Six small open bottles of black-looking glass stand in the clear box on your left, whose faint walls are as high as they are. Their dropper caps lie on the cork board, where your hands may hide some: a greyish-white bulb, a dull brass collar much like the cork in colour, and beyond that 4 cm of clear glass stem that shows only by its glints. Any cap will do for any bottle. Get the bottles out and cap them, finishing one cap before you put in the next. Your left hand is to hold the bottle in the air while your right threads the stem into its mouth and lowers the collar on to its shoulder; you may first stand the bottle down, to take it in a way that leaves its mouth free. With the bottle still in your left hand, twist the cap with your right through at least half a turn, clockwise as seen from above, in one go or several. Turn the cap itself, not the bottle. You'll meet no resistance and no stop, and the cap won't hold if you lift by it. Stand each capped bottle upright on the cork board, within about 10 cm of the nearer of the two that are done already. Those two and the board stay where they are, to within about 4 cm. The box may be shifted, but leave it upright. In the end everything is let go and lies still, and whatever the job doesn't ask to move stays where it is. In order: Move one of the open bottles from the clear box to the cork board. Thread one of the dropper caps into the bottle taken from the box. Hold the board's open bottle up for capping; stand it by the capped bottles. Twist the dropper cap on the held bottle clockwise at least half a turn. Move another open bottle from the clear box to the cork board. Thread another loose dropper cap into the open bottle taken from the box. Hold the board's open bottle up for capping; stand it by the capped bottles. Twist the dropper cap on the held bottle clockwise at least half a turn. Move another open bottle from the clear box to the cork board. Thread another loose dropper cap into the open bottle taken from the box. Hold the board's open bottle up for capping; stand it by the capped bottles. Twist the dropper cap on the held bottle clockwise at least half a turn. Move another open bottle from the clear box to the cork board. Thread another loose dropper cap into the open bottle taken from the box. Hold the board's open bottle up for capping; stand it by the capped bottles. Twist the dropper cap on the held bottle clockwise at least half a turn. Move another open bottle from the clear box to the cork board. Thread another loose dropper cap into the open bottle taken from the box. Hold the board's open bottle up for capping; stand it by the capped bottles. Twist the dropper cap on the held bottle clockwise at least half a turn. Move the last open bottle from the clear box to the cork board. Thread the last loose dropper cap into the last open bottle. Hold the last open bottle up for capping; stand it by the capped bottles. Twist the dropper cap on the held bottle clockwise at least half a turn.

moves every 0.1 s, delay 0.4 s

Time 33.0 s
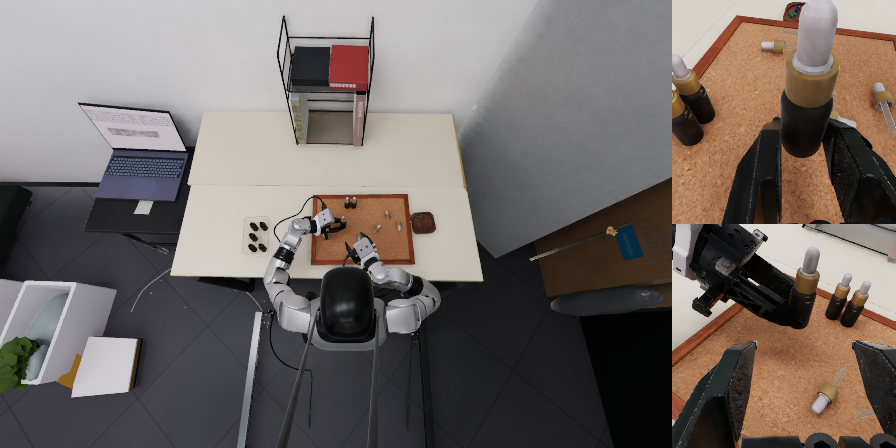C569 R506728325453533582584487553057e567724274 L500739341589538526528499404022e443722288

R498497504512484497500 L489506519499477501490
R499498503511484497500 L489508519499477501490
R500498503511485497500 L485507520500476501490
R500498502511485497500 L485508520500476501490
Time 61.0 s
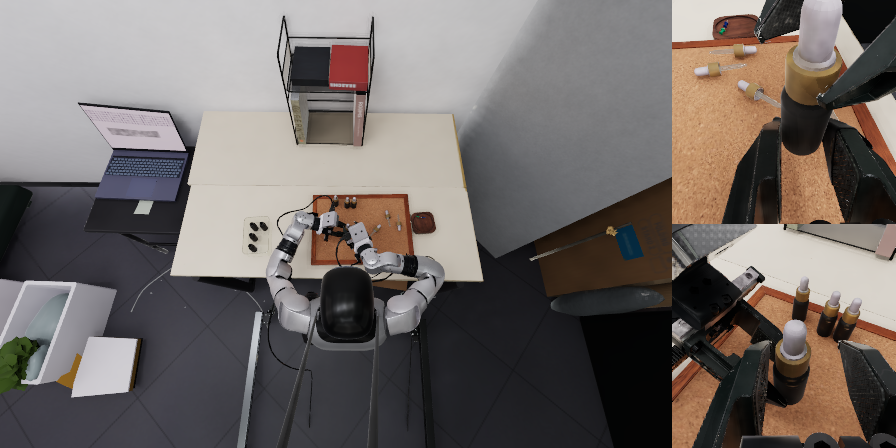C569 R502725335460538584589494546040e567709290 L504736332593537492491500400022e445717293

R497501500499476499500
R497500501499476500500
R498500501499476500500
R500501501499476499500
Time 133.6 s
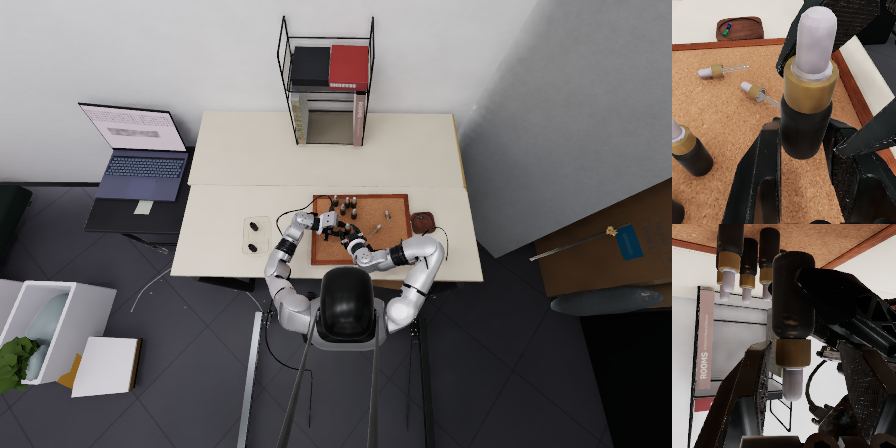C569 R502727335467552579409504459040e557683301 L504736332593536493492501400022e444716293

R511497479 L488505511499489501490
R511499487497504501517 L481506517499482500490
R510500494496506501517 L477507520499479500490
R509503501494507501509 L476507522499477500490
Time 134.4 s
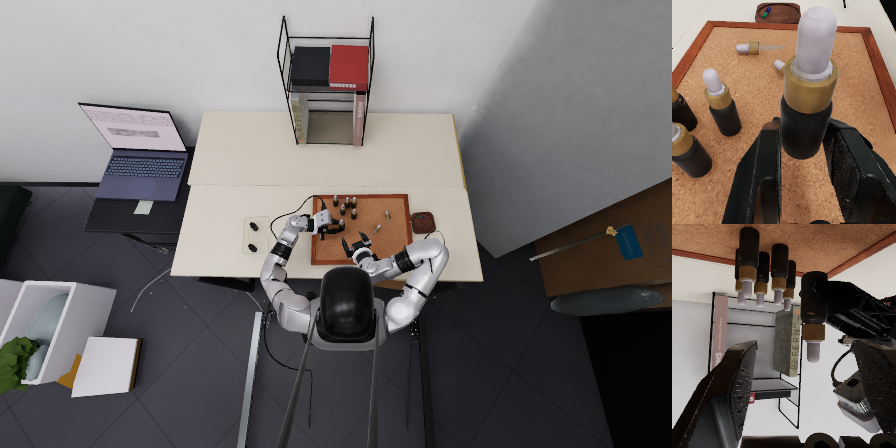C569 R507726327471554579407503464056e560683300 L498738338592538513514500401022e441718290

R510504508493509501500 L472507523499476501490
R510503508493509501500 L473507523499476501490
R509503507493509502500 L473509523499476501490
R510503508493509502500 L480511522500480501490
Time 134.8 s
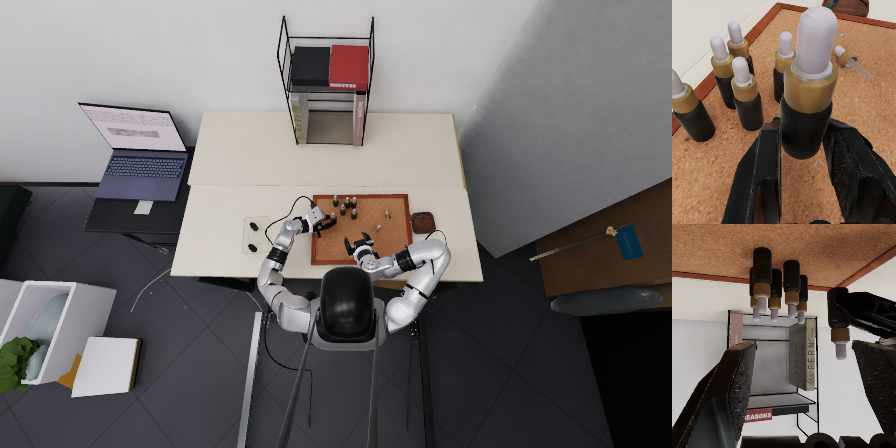C569 R509727328476561576404498471056e561682299 L490741347584538538541500409022e439720286

R510504508493509501500 L486513522500483501490
R510503508494509501500 L495519522499489501490
R509503507494508501500 L503521522500494502490
R509503507494509502500 L506523518500497503490
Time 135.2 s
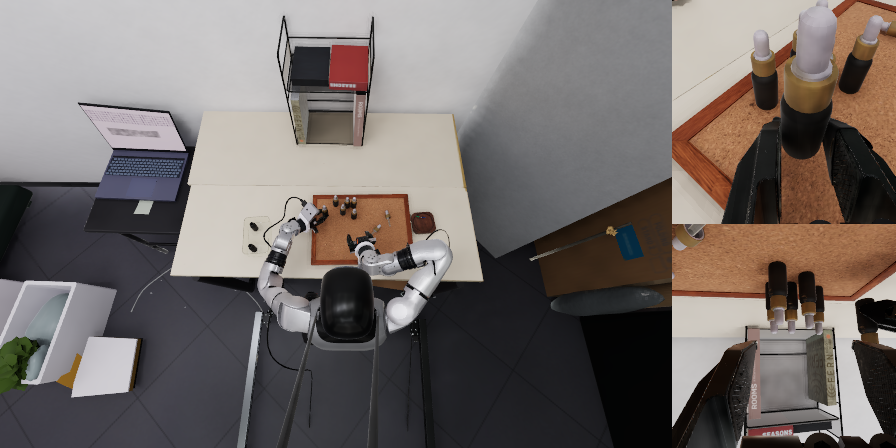C569 R512729330482567572402494480056e561681298 L483743355570539560565500424022e439721284

R509503508493509501500 L506525513499499503490
R509503508493509501500 L502522507499500503490
R510502508493509501500e504502498 L500519503499500503490
R510502508493509502500e504503498 L498513500500500503490
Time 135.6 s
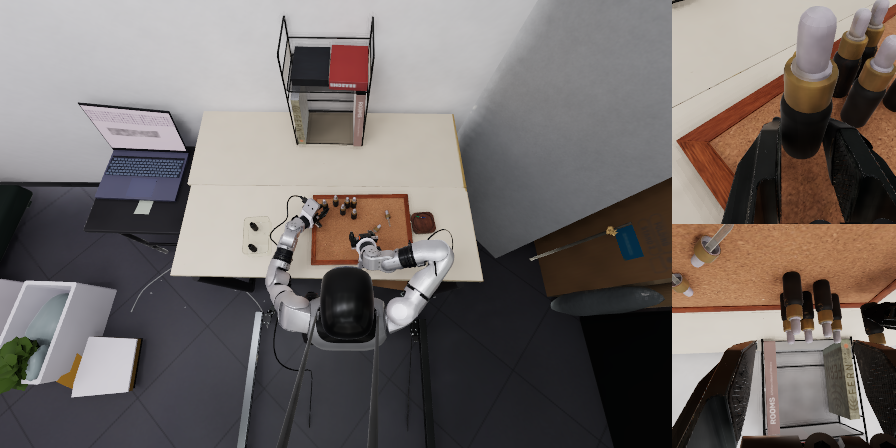C569 R515730331487572568401492489056e562680298 L483748363563538568574498433022e444723288

R509502508494509502500 L499508499
R509502508494509502500 L500505499500501503514
R509503507493509502500 L501505498500502503511
R509503507493509502500 L499504496500502502509
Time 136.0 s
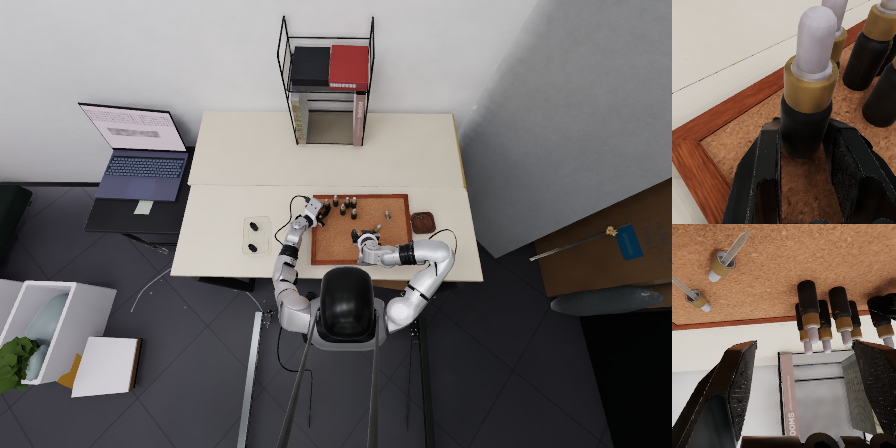C569 R517732333492577563400490499056e562680297 L485754366561539569575498434022e449723290

R509502507493509502500 L498503494
R509502507493509502500 L493498489
R509502507493509502500 L489493485
R509502507494509502500 L486484482499500501500
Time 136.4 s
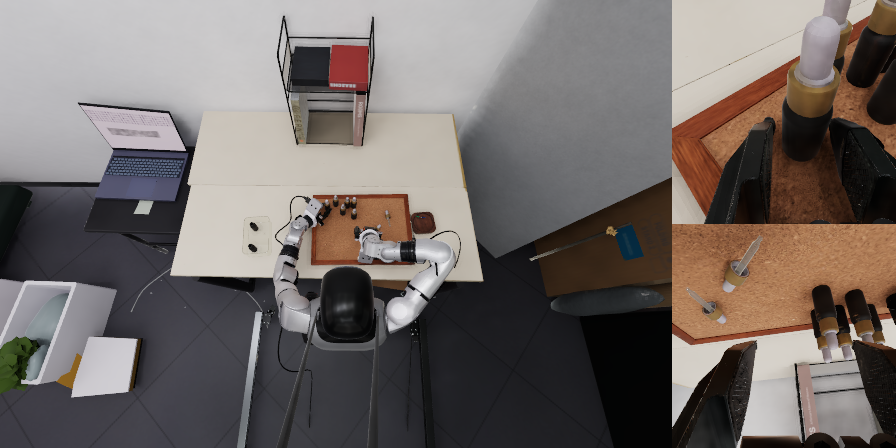C569 R520733335496582557401489509056e563680297 L484754366561538569575499434032e449723290

R508503507494509502500 L486477481
R507504506493509502500 L482474481499496499500
R506505506493509502500 L479475483499493499500
R506505505493509502500 L472479487498487499500
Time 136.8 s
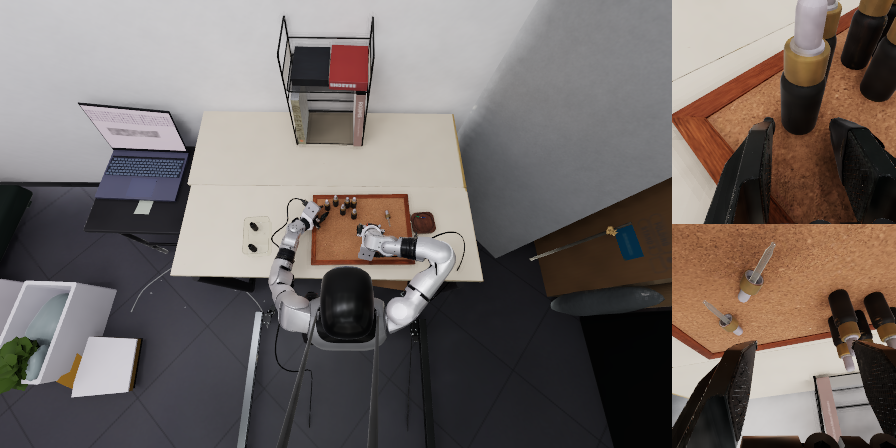C569 R523735336499586550402489519056e563680297 L481754362561540568574501433032e445724287

R506505505493509502500 L466482490498483499500
R507505505493509502500 L462485491497481499533
R507505506493509502500 L460485491497480500533
R507505506493509502500 L458486491497479500520
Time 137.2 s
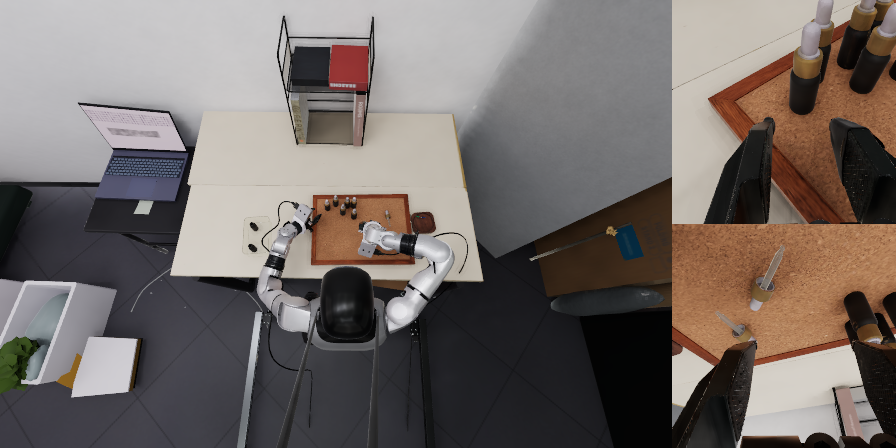C569 R525737338502590543405489528056e562681298 L473746357556541572578500438032e437723280

R506505506493509502500 L458487490497479500500
R506505505494509502500 L457488490497479501500
R506504505494509503500 L457489490497479501500
R506504505493510503500 L456494489496479501500
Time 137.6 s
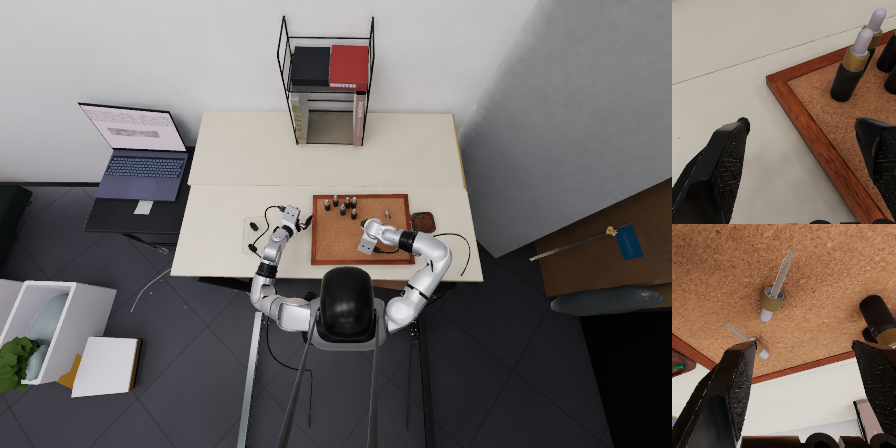C569 R527739339504593535408490537056e561682299 L461741354539543581590498457063e433722274

R506504505493510503500 L456498488496479500500
R505504505493509502500 L456503487496479500500
R506504506494509502500 L456505487496480500500
R505504506494509503500 L455506488496479501500
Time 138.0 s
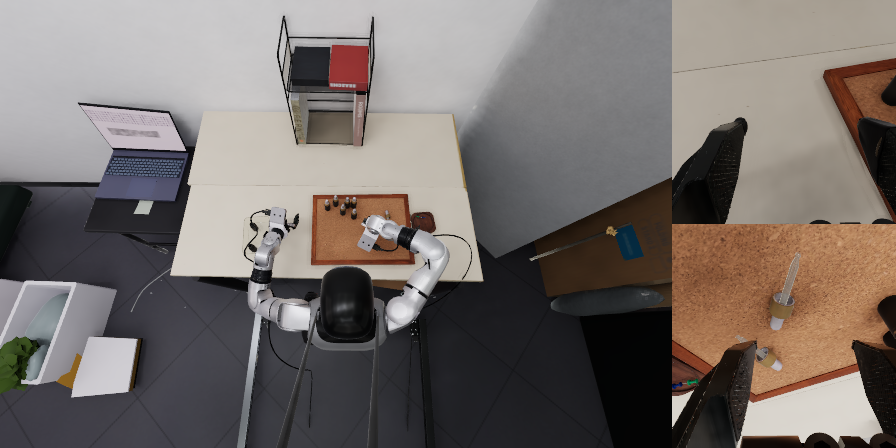C569 R529742340506596528411492546056e560683300 L447736352518546587598498481064e432722271

R506503505494509503500 L456507488495480501500
R504501504495507502500 L469507490496486500500
R503500504496506502500 L473506491497488500500
R503500504497506502500 L475505492497489500500
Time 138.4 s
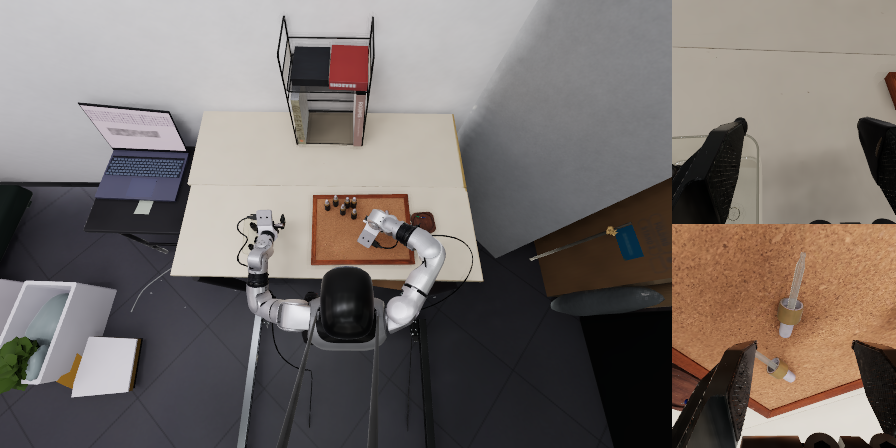C569 R531745341506598519416495554056e558685301 L432736349496549587600498506064e432723269

R503501503497506502500 L475506491497488501500
R502500503497505502500 L478505492497490501500
R501498503498504502500 L485504494497494501500
R501498503499504501500 L487504494497495501500
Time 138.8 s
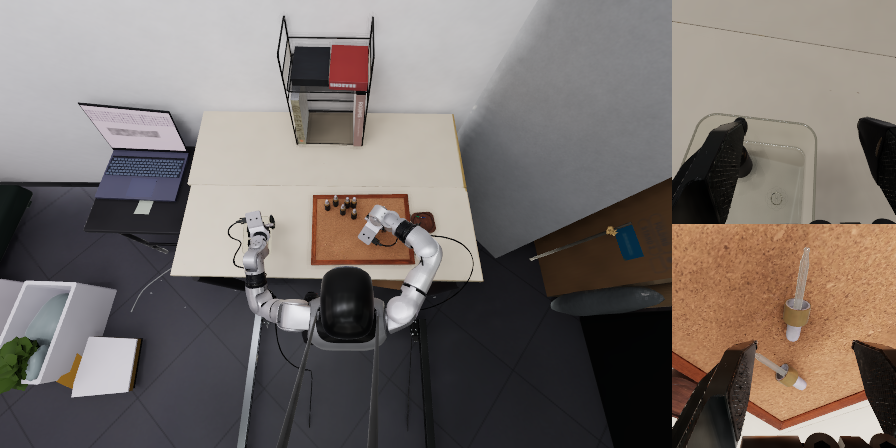C569 R532746341506599513420497559056e557686302 L422737347481551584597498523064e432724269

R501498503499503501500 L487504494498495501500
R501499502499503501500 L486504494498494501500
R502499502498503502500 L487504495498494501500
R501499502498504502500 L487504495498494501500
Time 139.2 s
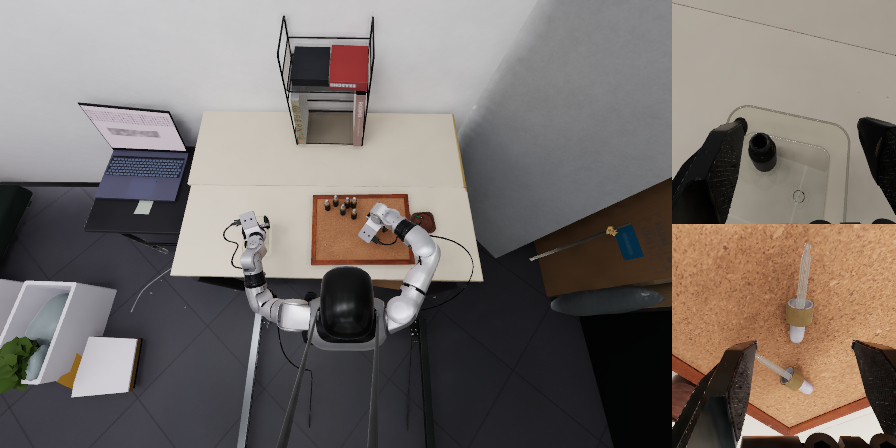C569 R533747342506599510422498562056e556687303 L417738346474552581595498532064e432724270

R501498503499504502500 L488503495498495501500
R501497502500503501500 L490503495498496502500
R501497502 L491503495498497502500
R500497502 L493503496498498502500
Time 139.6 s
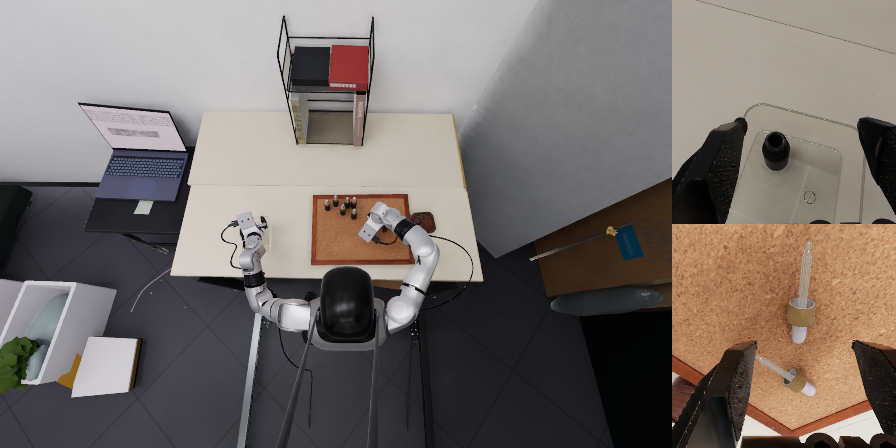C569 R533748342506600508423499564056e555688303 L414738345470553579593498536064e432724270

R500497502 L494503496
R500497502 L494502496
R500498501 L494502497
L494502497
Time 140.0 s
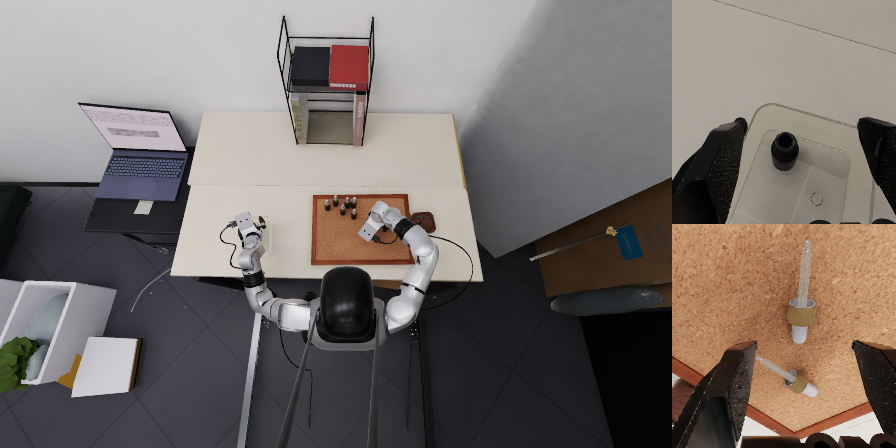C569 R533748342506600507424500565056e555688303 L412738345468553578592498539064e432724270

L496502497
L498501498
hold
hold
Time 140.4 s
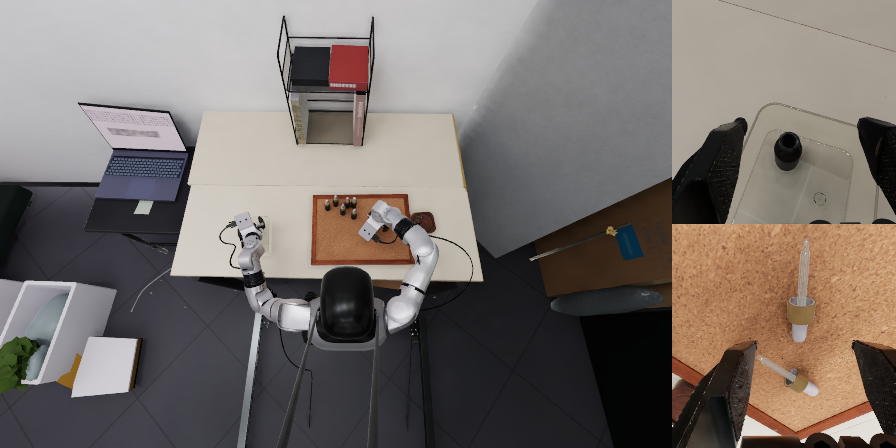C569 R533748342505600507425499566056e555688303 L412738345467554578592499540064e432724270

hold
R499503500498500502500 L499503500
R499506499496501504500 L499505501
R500512499493501506476 L497510504500500500468
R500518498490501508476 L497514506500500500468
R501520498491501507487 L497518506500500500480
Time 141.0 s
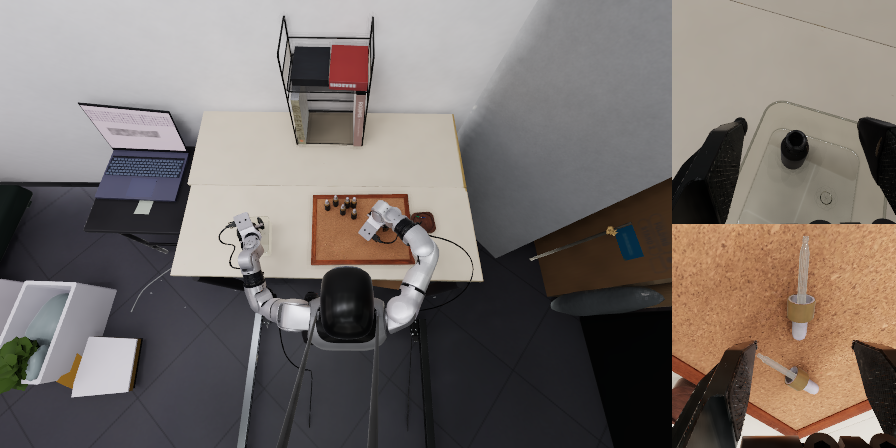C569 R533747342505600507425499566056e555688303 L411739344466554577591500541064e432724270

R502519499494502505500 L497520506
R503517500497501503500 L499519504
R502516500 L500517503
R502511500 L501511502
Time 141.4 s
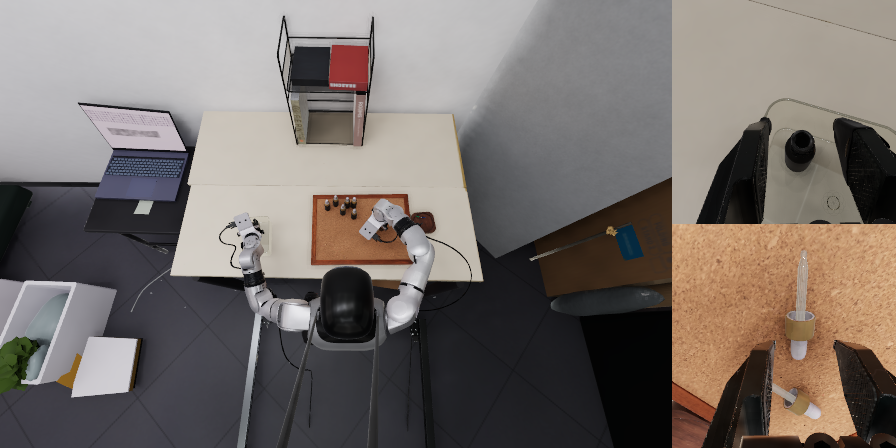C569 R533752342497600499425499567034e552692304 L409742345465554577591501541035e432724270

R503508500 L501507502
R504506499 L501504501500500499467
R503505499 L502503501500500499467
R503505498499500498466 L502502500500500499481
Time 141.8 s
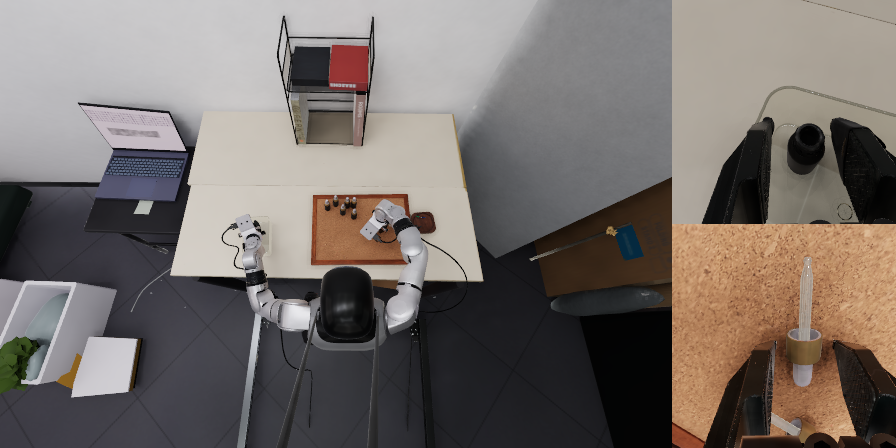C569 R532757342493600494426498567034e550696304 L409748346465554577591501541033e433725269

R503505498499500498466 L502501500500500499487
R505503497499500497481 L502492500499500499487
R505501497499500497482 L502483500499500499486
R504494497499500498482 L502469500
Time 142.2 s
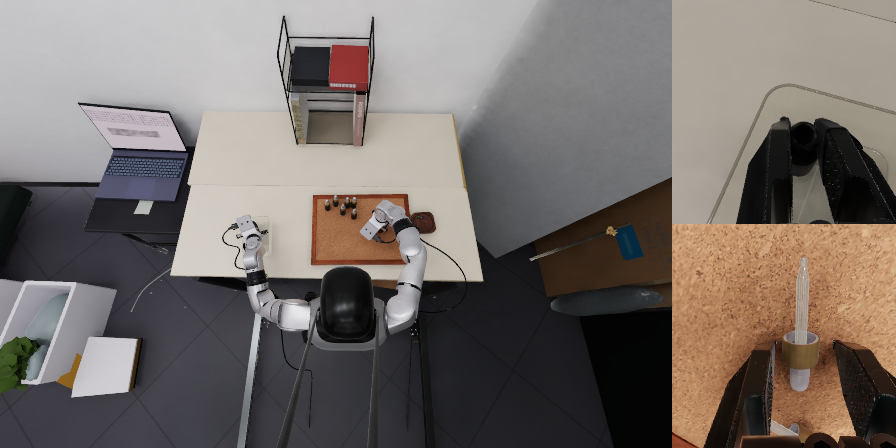C569 R532758342491600495426497568027e549697304 L409749347465554577591501541014e433725269

R504487498500500498482 L502459502
R500486499 L503465501
R497483499505499500490 L509473500501504499490
R495481499508499501490 L514476500501506499490
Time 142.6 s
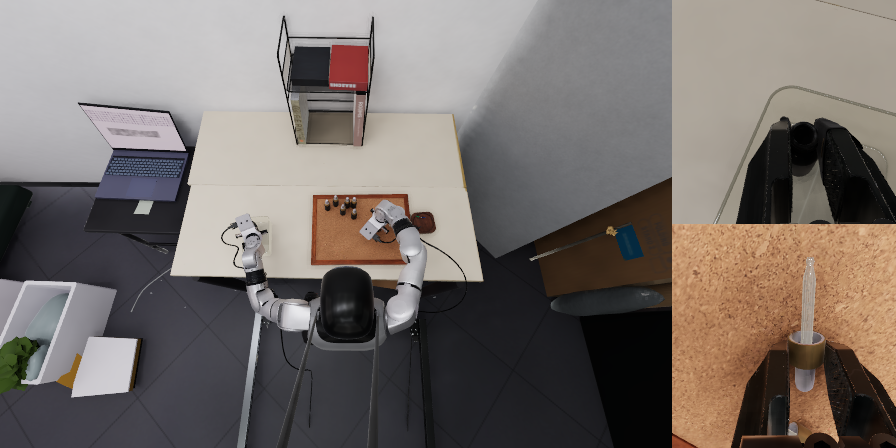C569 R532758342492600495427498568019e549696304 L408746346464555575591502542014e433724270

R495482499514498500490 L527481502501512499490
R492487499518497499490 L538489502501517499490
R494493499513498499490 L530495502501513499490
R494494500513497499490 L532497502501514499490
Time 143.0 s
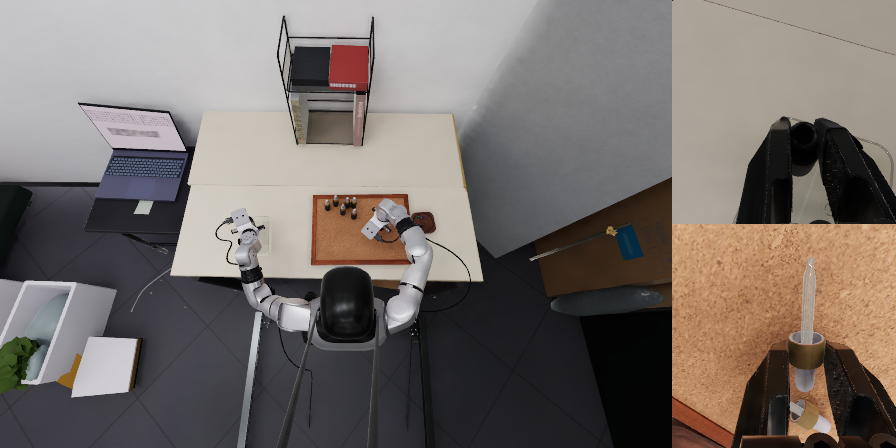C569 R534752342494600498427497568019e553693303 L409735346466555576592502540014e431721273

R495492502516498499490 L538498502500517499490
R496492501514498499490 L534499502500515499490
R495491501514496500490 L536499502500515499490
R496489502516495500490 L539499502500517499490e496496496
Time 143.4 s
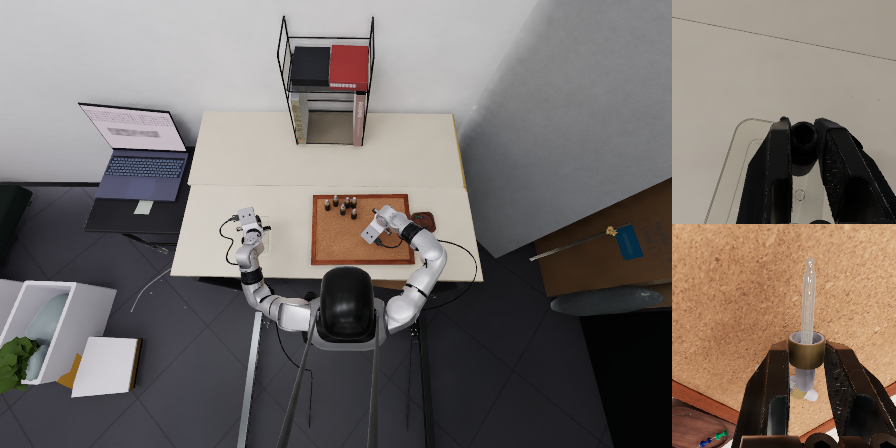C569 R533748341495599514426486566019e561688300 L418731346477554581596502527014e431720273

R496491502514495500490 L534499501500515499490e495495496
R494492501514494500490 L536499501501515499490
R495491501516494500490 L541499502501517498490
R497492500513495500490 L534498501501514499490
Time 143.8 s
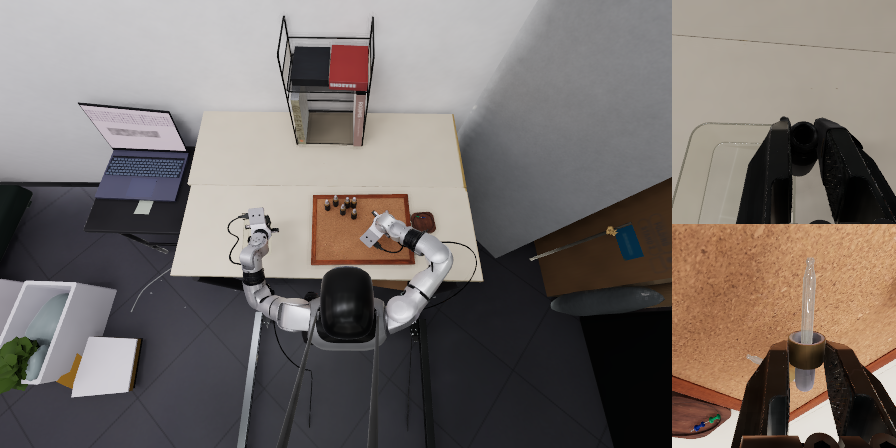C569 R532746342495595530425476562019e564686297 L429731346491555583599502510014e431720273

R495491501514494500490 L535500499500515499490
R495490501516493500490 L539501498501517499490
R496492500513494500490 L532500498501515498490
R495491500513492500490 L531503495501515499490
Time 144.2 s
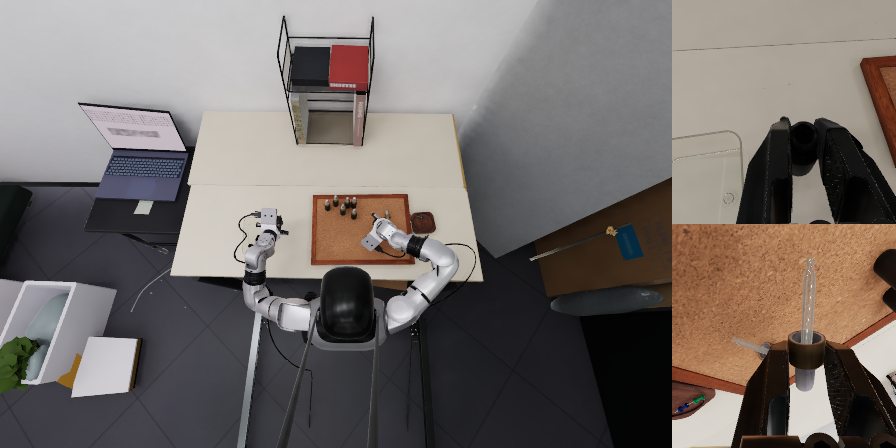C569 R532743342493589546421467552019e567685294 L441731346506555583600502492014e430719272

R495490500514491500490 L532507492501516500490
R496492500512492500490 L528506493501513500490
R494492499512491500490 L529506493501513500490
R494490500514490501490 L533507491501515499490
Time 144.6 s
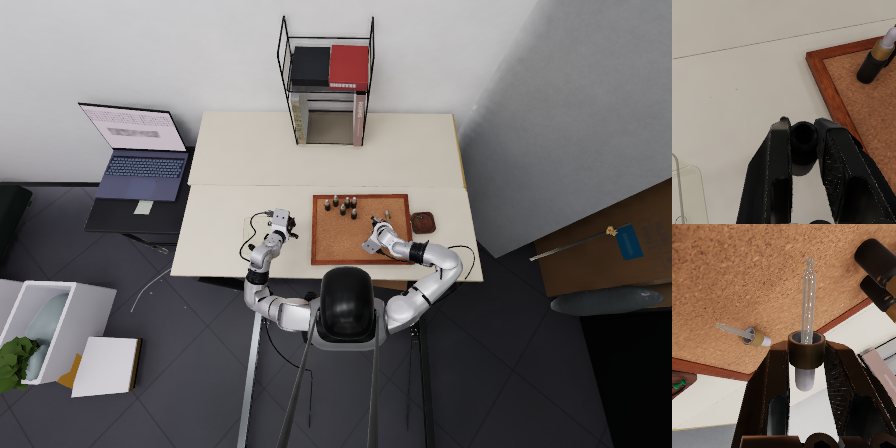C569 R531740343490581558418460542019e570685292 L452732345522555581596500474014e430719273

R496492499511491500490 L528507492501513499490
R495491499512490500490 L529507492501514499490
R493490498514489500490 L533508491501516499490
R494493498511491500490 L527506492501513500490
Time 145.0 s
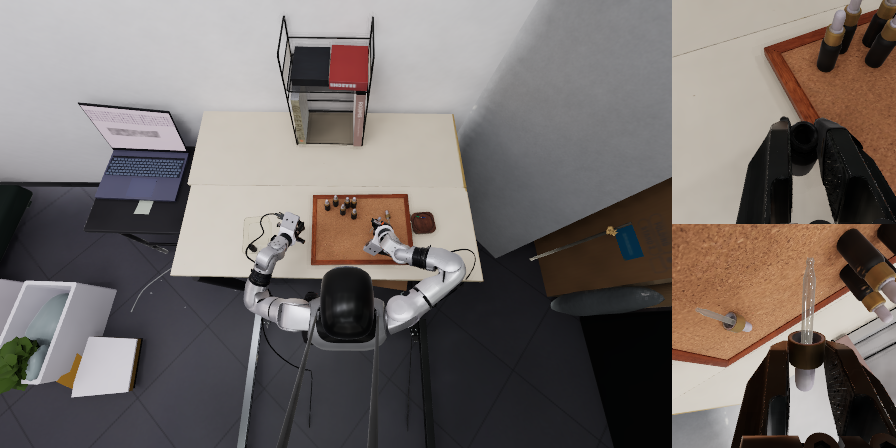C569 R530737343485571568415455528019e572686290 L462735341535555576591501458014e429719272

R493491498512489501490 L529507492502514500490
R494489498514487501490 L533509491502516499490
R494488497515485500490 L528512493501513499490
R492488496514484500490 L520514495501509499490
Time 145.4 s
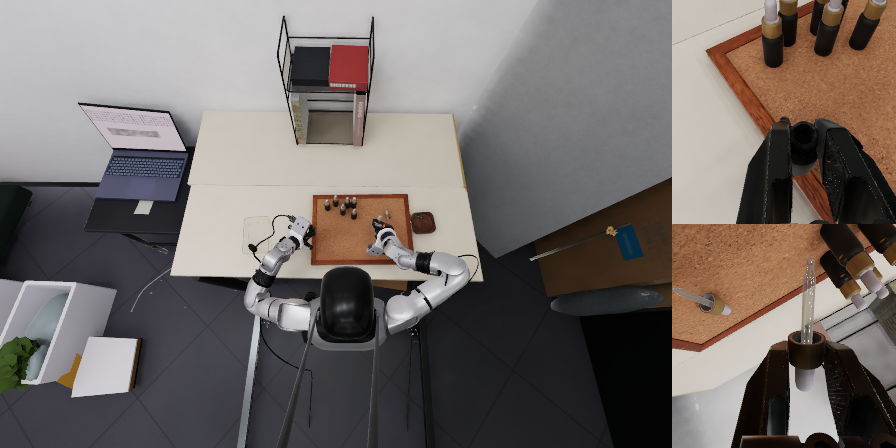C569 R530734343478561576413453513019e574686287 L472739337548555568582500443014e430720271

R492489496513484499490 L509513499501504499490
R494491497512484499490 L505510501
R494491497512484499490 L502506502
R495492496512484499490 L502502502
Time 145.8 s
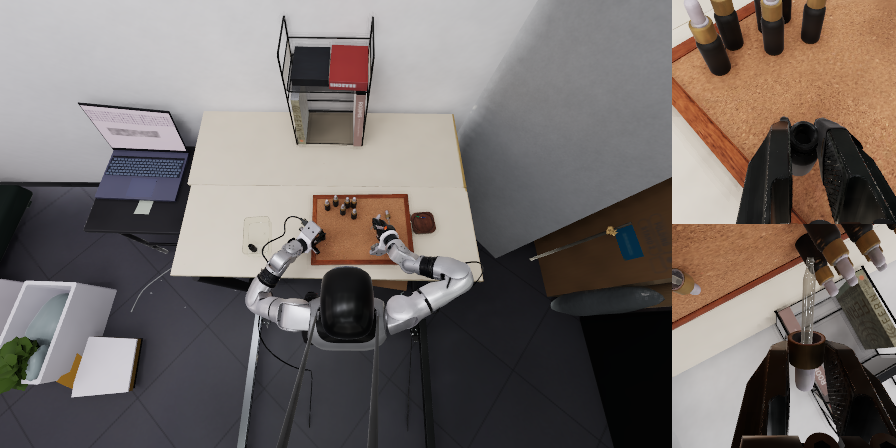C569 R529730344467548581413451493019e576686284 L482743334558555560571500430014e431721272

R493492495512484499490 L501500501500500499527
R493493495512484499490 L501501501500500499527
R492493495511484498490 L501503500500502498521
R493493495510484498490 L500504500502504497505
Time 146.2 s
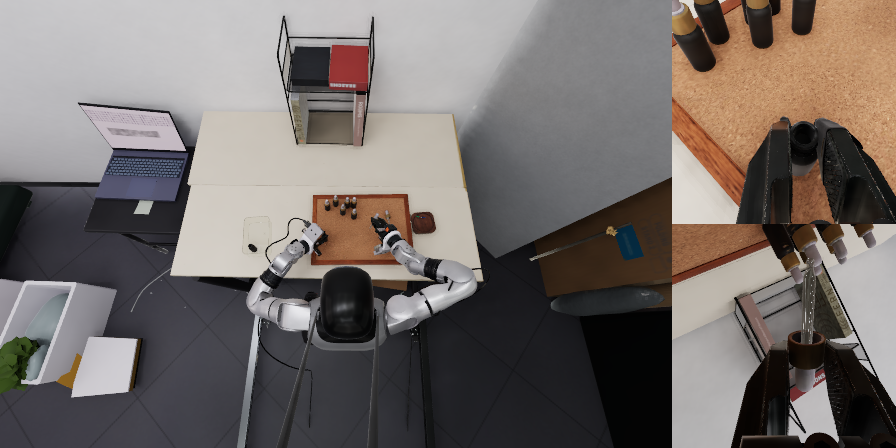C569 R527726343452536580416454470019e577685281 L483746334560554559570501428014e431722271

R492493495510483498490 L500508500504509495500
R493494495509483498490 L500511500506513493500
R492493495509483498490 L500514500507516492500
R491493495509483498490e500506501 L499515500508517492500
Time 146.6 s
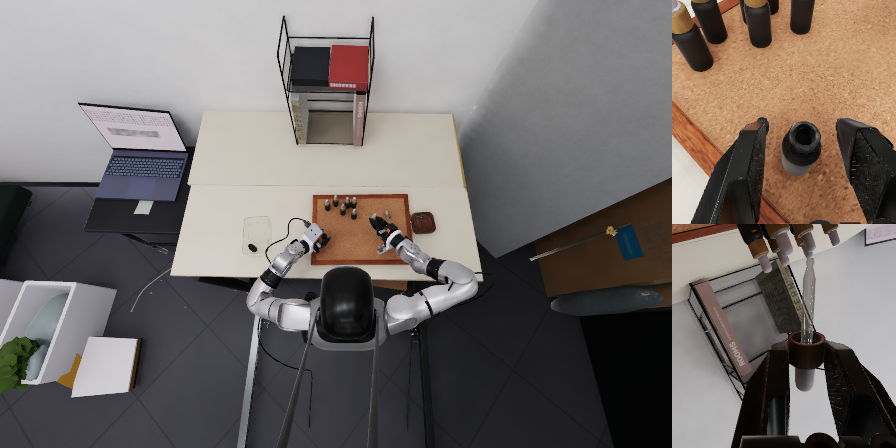C569 R524723343438526574423461449019e578686280 L483747333562553558568500427040e431722271

R491493495510483498490e499507503 L500513499506515493500
R492492496510483498490 L499510499505512494500
R492490496510483499490 L500504500503507496500
R493491496509483499490 L500502500502504498500
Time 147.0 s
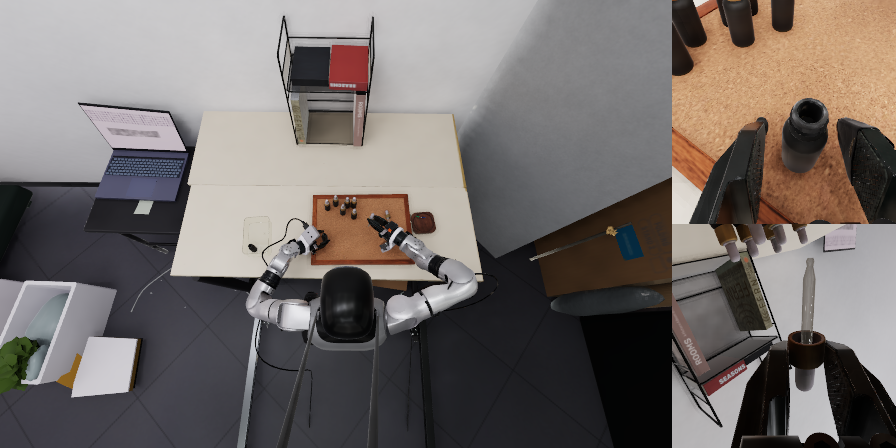C569 R522720341425520563435468431019e578686281 L483752333574545550556499417040e431723269

R493492496508482499490 L501499501501502499460
R494491496507482500490 L501498501501501499460
R494492496506483500490 L501497501501500499474
R495492497506483500490 L501498501501500499479
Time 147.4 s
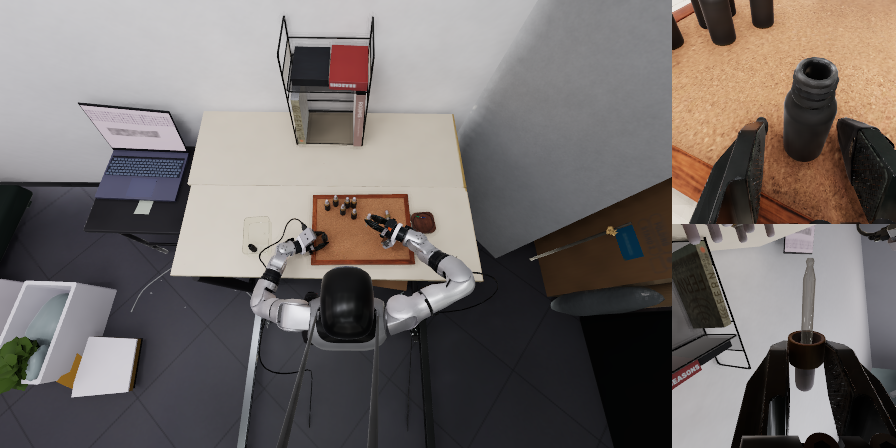C569 R518717340413515548450477416019e577688283 L483756333583538542545500411040e433725270

R495492497507483500490 L502494501501500499479
R496491498507483501490 L502491500500501499479
R496490498506483501490 L507482500500506500490
R496490498506483501490 L511473501500510499490
